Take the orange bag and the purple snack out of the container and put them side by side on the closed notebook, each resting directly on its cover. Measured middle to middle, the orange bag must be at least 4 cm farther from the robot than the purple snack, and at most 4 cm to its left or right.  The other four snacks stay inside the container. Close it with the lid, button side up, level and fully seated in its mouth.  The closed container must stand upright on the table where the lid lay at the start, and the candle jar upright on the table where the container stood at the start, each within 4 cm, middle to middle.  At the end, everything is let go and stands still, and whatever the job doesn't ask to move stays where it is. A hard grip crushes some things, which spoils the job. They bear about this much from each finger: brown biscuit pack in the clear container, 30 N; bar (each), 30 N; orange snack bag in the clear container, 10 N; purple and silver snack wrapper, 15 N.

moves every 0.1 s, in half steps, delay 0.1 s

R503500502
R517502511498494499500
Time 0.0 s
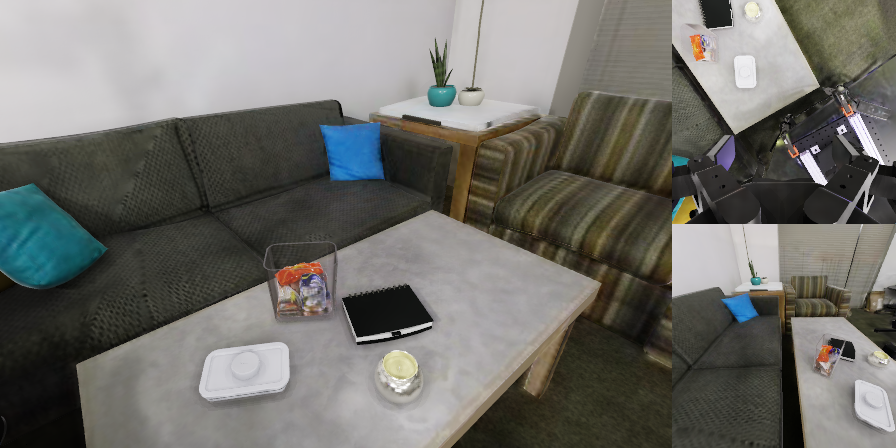C529 R446454308501600501513501401085

R536504523498486499500
R555510537496476499500
R572516551494470498500
R585526566492464497500
R597536580492458497500
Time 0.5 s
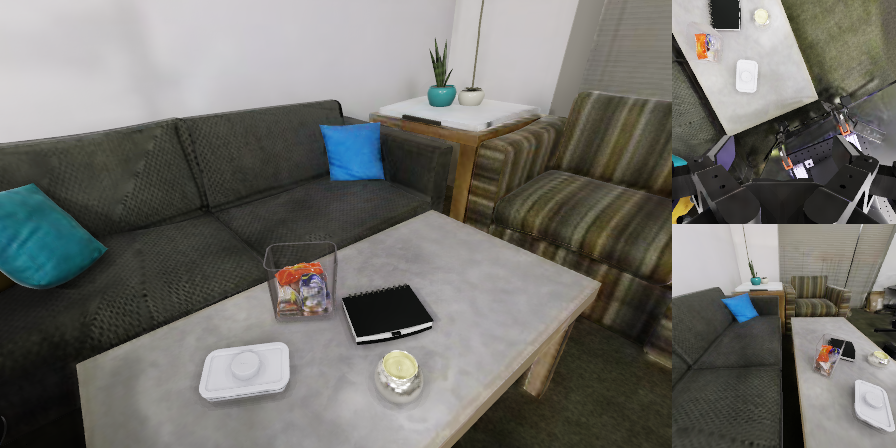C529 R457456315503600499527498404085

R605552597491452495500
R611570611490448497500
R613590625488444496500
R609612637487440497500
R598636647486438495500
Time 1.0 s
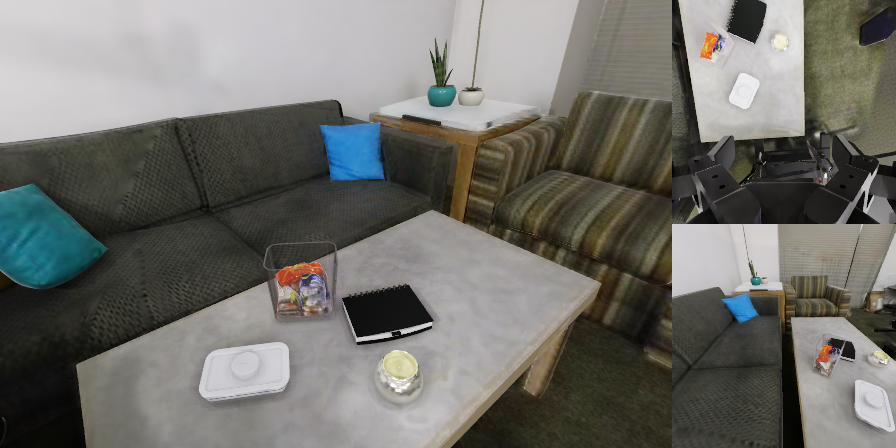C529 R484472342508599493565490425085

R586656653485436496500
R570676655485436496500
R552694654484436498500
R533710650485438496500
R516722639484438498500
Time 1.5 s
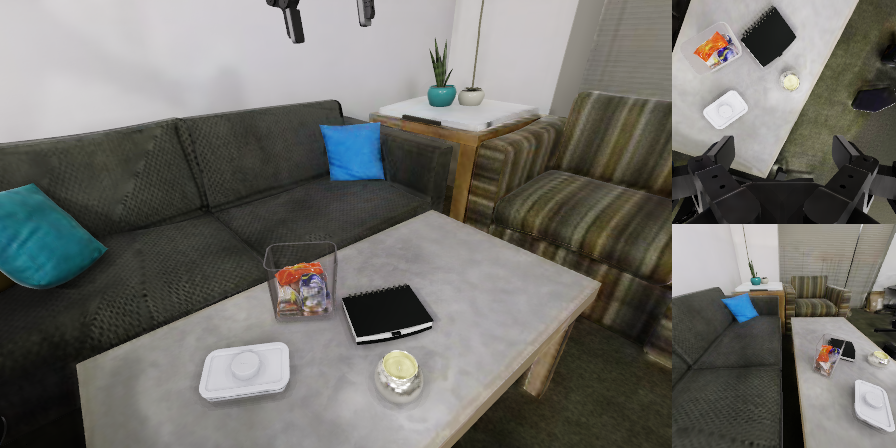C529 R500511377516598489592481467085

R497726624484440498500
R479728608484442498500
R465724591485446496500
R454716576485450496500
R449698559485454496500
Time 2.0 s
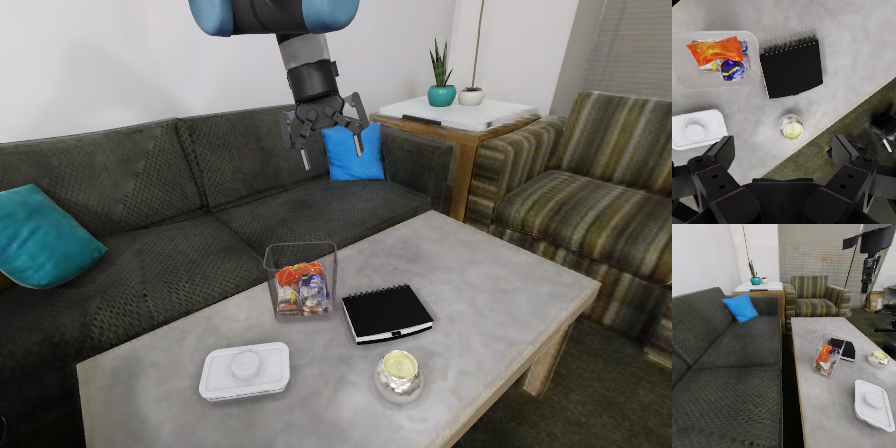C529 R496561402525596487596477512085

R447680542486460499500
R451656528488466499500
R457626517490474500500
R465596509493480499500
R475560503494488501500
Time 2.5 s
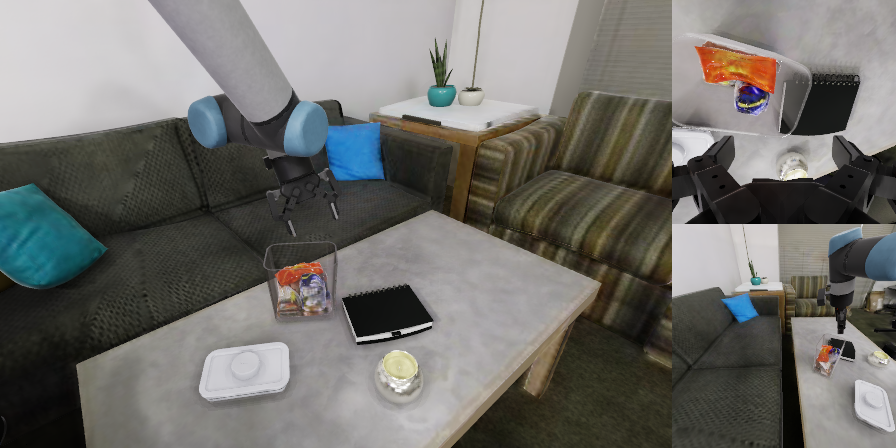C529 R487591409529595486590477536085

R486530499497494500500
R494512498
R498506496
R498506496
R496506495
R496506495
R498504496
R497504498
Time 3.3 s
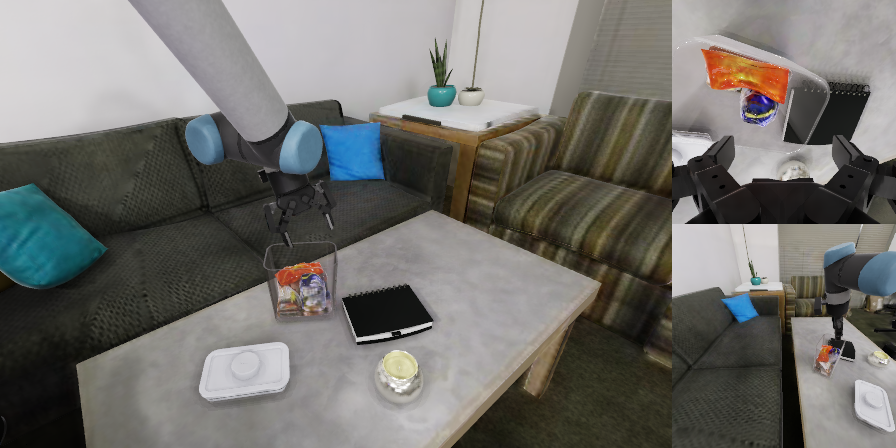C529 R485596409530594486589478540085

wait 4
R498512499500498500490
R496524499500496500490
R494534501500494500490
R495532504500494500500
R495532504501494498500
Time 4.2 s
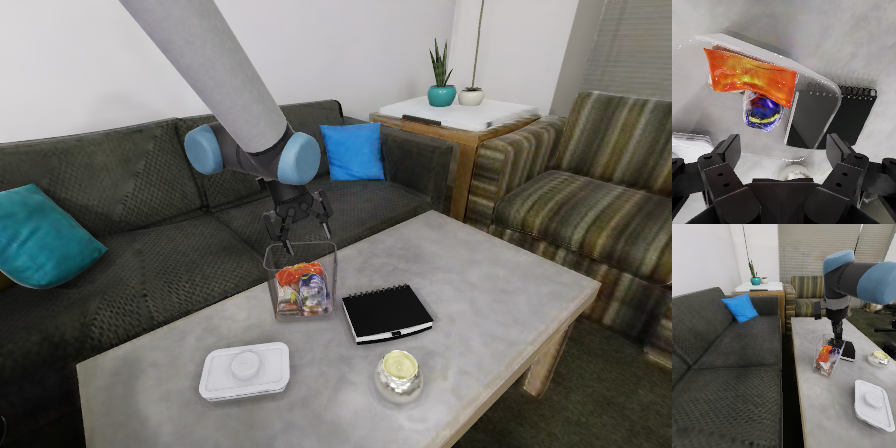C529 R484601409530594486588478542075

R498520503
R499520504
R500524503
R500532503
R500532503
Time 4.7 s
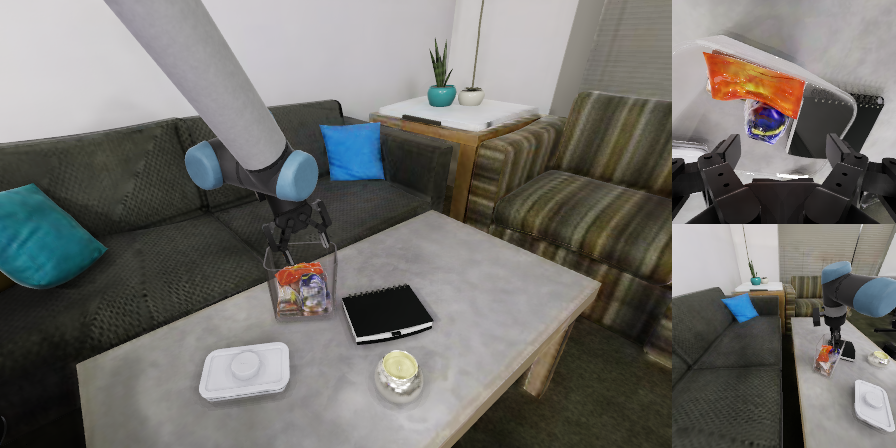C529 R483607409531594487587478544075

R502528504
R502530504
R502530504
R502532504
R500530503
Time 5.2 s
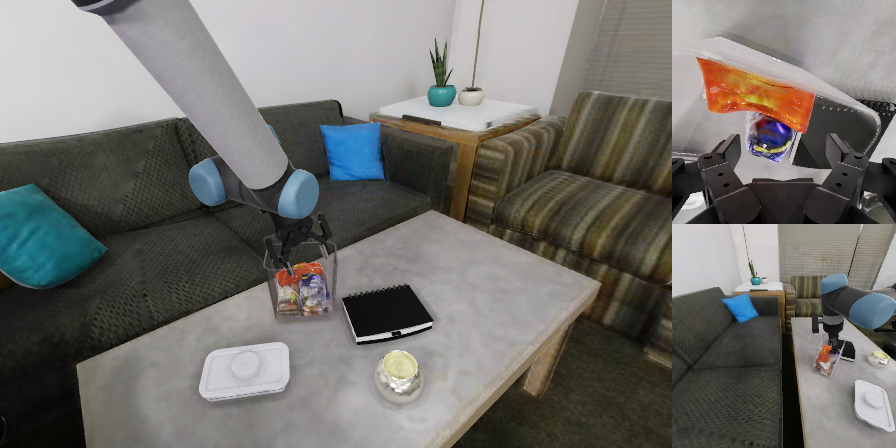C529 R483615409531594487587478544075

R500528503
R500528503
R502530504
R502528504
R502520504
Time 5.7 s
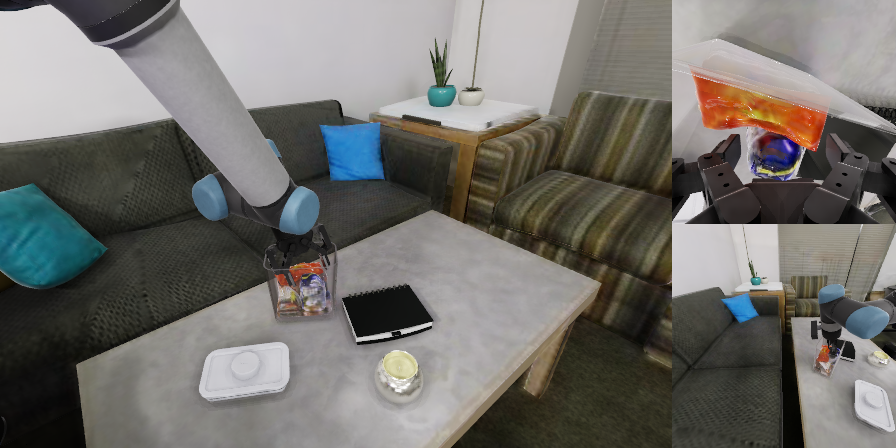C529 R483622409531594487587478544075

R502512504
R492510507500502510500
R481512511500506523500
R478498508499508527500
R480482502498508522500
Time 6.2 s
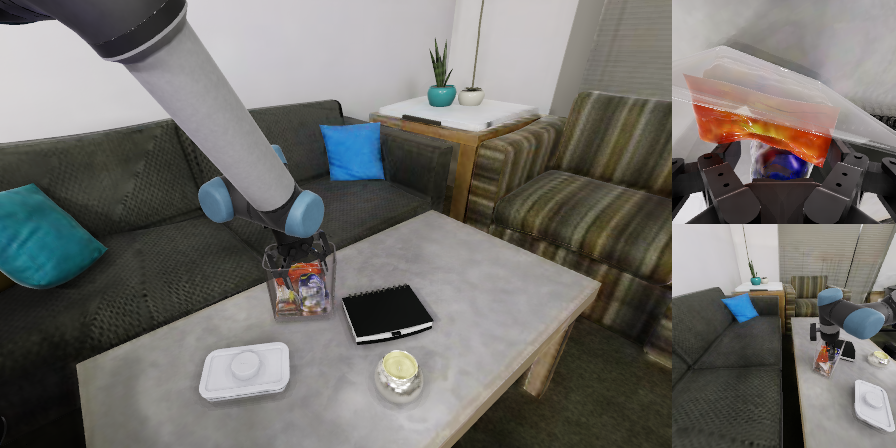C529 R480625410520597486590487542075

R484468498497506518500
R487464500497506518500
R493468502497504513500
R495466504502508520494
R494462505505514529494
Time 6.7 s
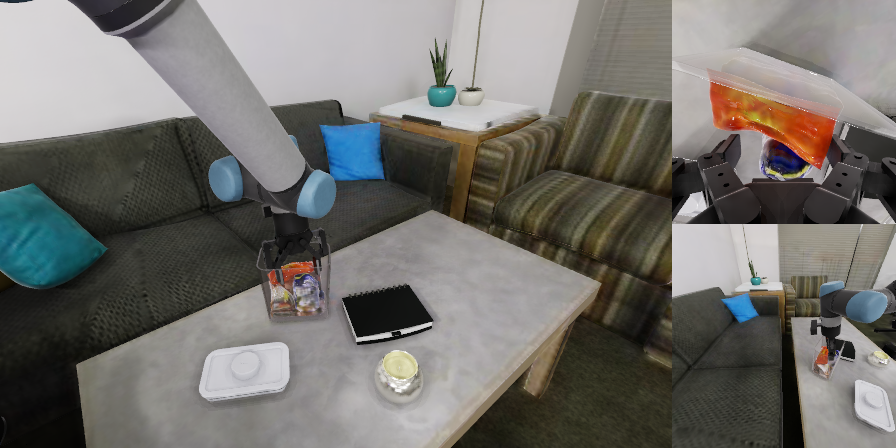C529 R476621408508598482592500539075

R496468505505512526495
R498466506503512525500
R498464506505514526500
R498464506506514525500
R497472510501514521494
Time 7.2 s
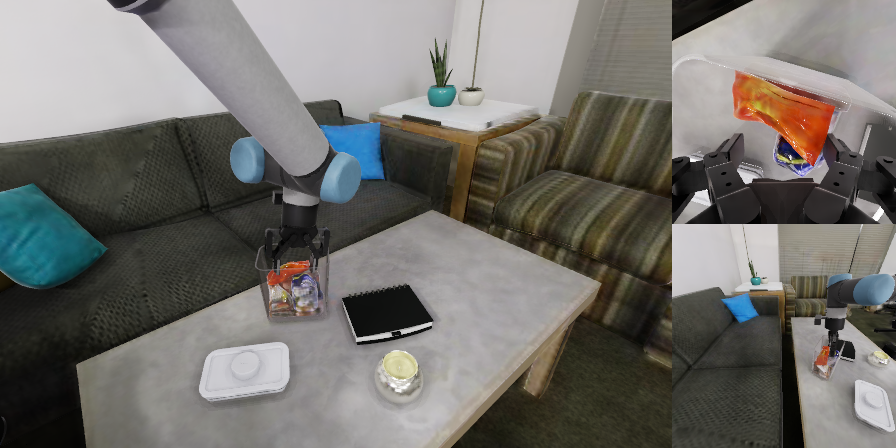C529 R474616408484598484593520529069

R497476513498516522494
R495476516498522526494
R491480511498522526500
R491488508497514518488
R494494505499506512488
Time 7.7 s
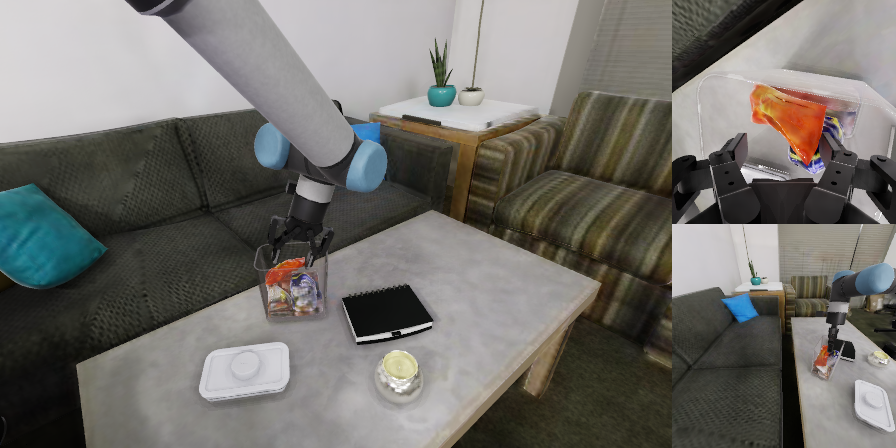C529 R472612410465593486591537516063

R496500505499502504488
R496500505
R496500505500500503500
R495500504
R495500504
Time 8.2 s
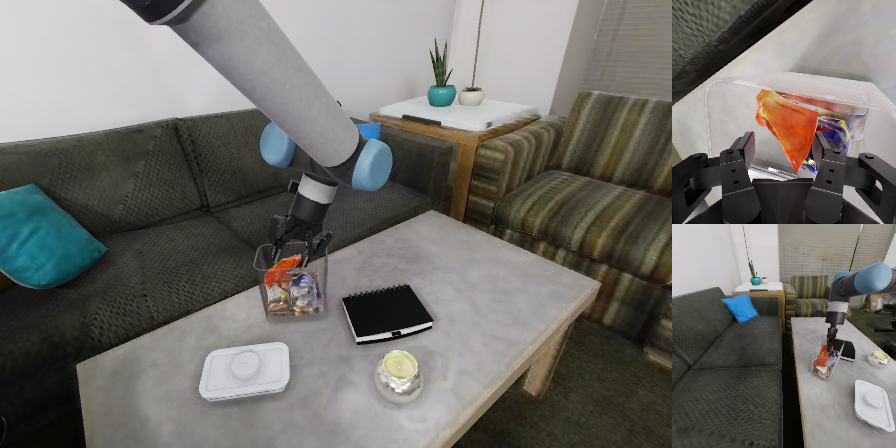C529 R470612410461591486590541515051

R495500504500502503500
R495500504
R495500504499502504500
R498500503
R495500504500500503500
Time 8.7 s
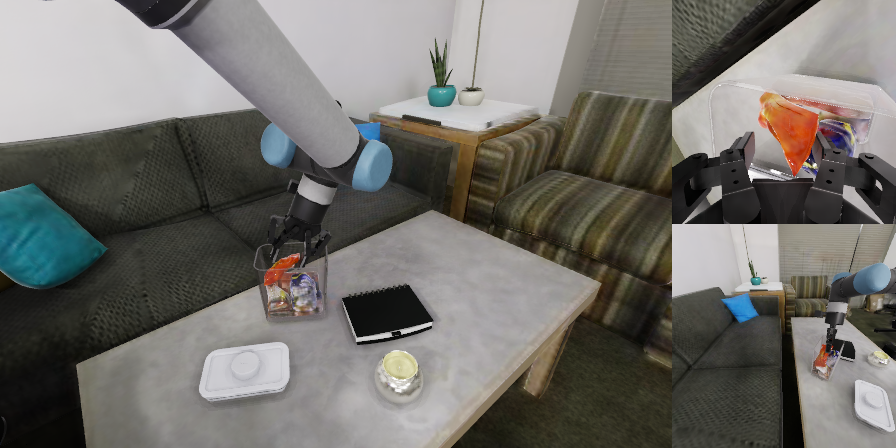C529 R469612411459590486589543514051

R495500504
R496500505500500503500
R499500504
hold
hold
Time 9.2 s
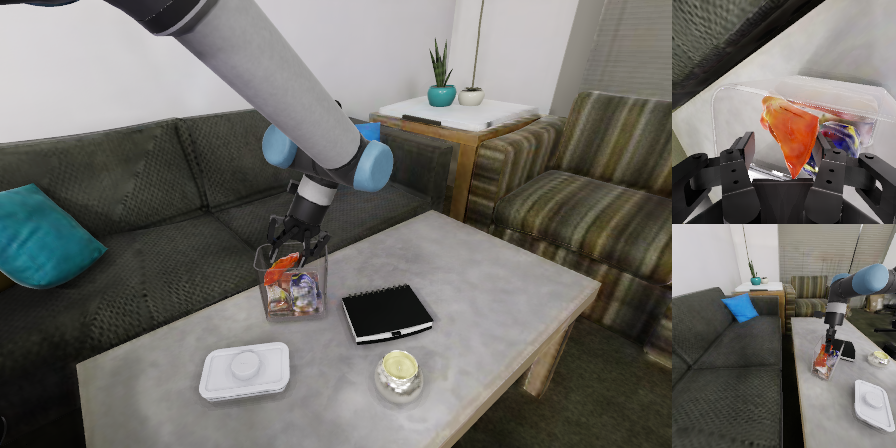C529 R469612411458590485589544514051

hold
R495502504499506502491
R491504505496512505491
R489506507495516506491
R492506507494514505500
R494506505495512504500
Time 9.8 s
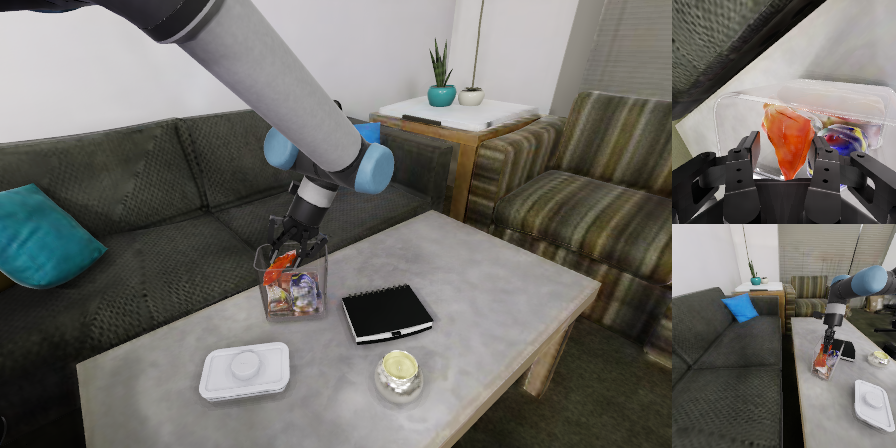C529 R467613412455588487588547508042

R494506505495512504500
R492506504496512505500
R495506504496510505500
R496504502496508505500
R496504502496508502500
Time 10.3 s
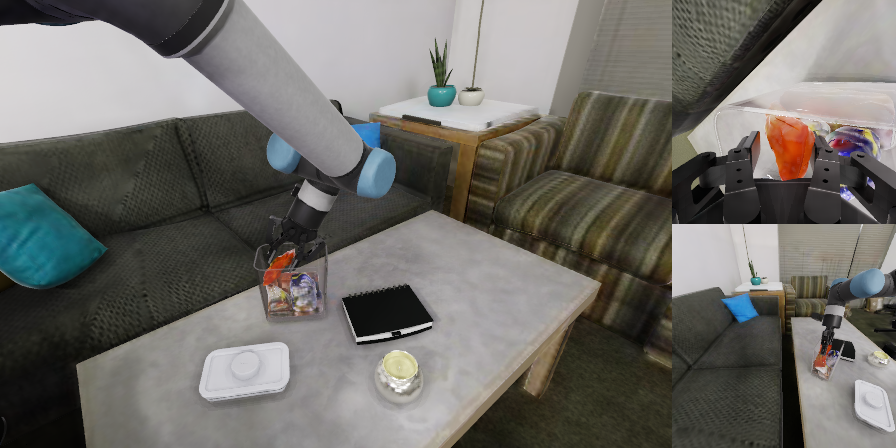C529 R465615413450586488587550498042

R496502502496508502500
R496504502497506500500
R498502503499506502500
R498504503499506502500
R496504502498506503500
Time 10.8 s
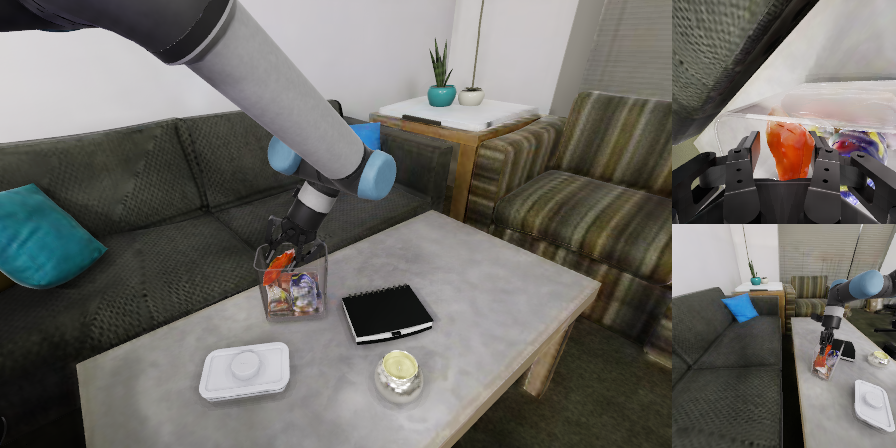C529 R464615413449585488586550493042

R496504502498506503500
R496504502498506503500
R496504502498506503500
R496504502496506502500
R497502500496508502500
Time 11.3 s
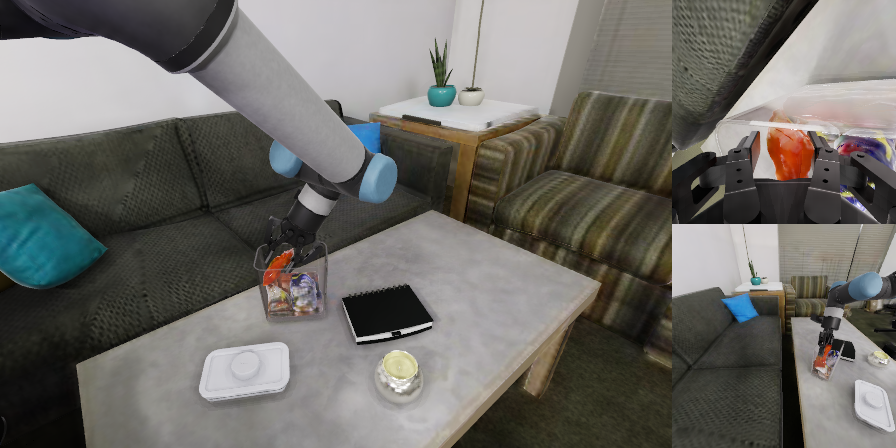C529 R463616414447584489585552489042

R499502502496508502500
hold
hold
hold
hold
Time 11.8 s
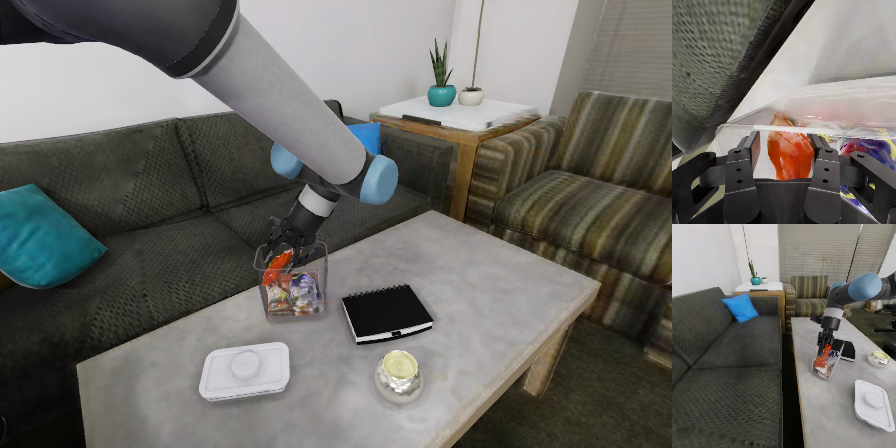C529 R463616414446583489584553485042

R500500500500500500487
R500500500500500500487
R500500500500500500487
hold
hold
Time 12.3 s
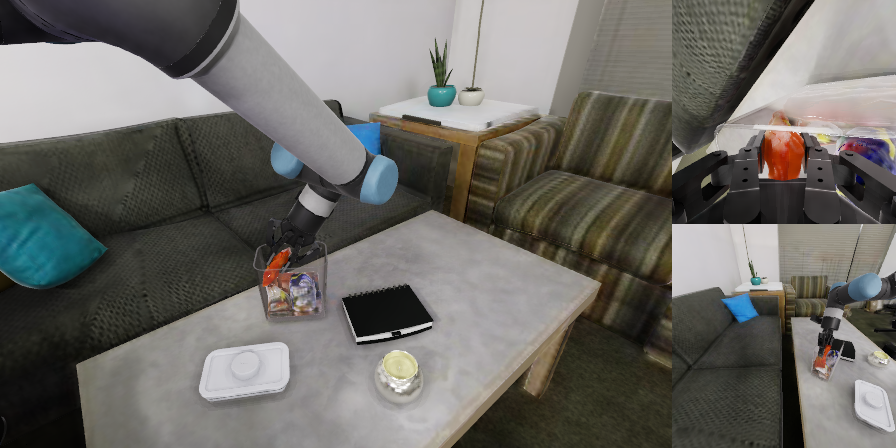C529 R463616414446583489584553485029

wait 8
R502498501
R503494500
R507482501
R512474501
R515464504
R514468505
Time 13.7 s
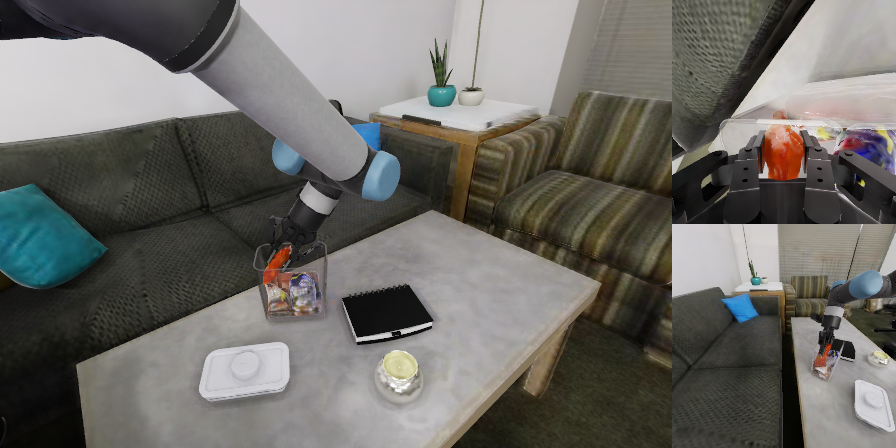C529 R464614414445583489583553484029

R511476506
R506486505
R506490505
R506490505
R506490505
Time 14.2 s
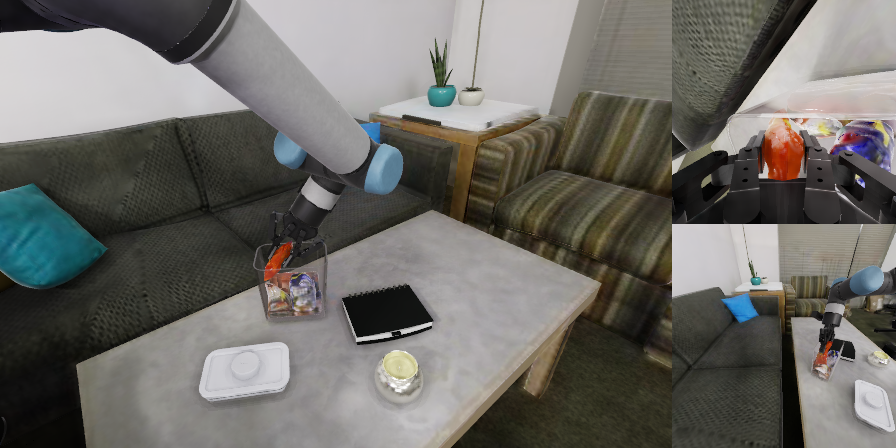C529 R464612414445583489583553484029

R504492501
R504494501
R503494502
R502496501
hold
